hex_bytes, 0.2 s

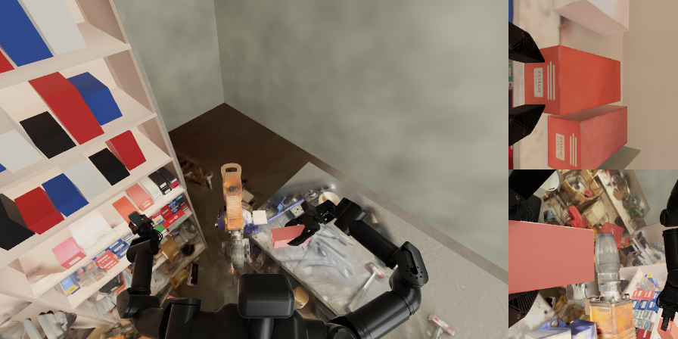R 161 1001 445, -73 64 -24, -20 14 97, 65. L -674 1194 631, -66 48 58, 67 0 75, 51. Camera 1206, 1 76 65, 100 -1 0

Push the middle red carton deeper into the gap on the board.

90289685D81581680BC2E83C7FC875800800800821
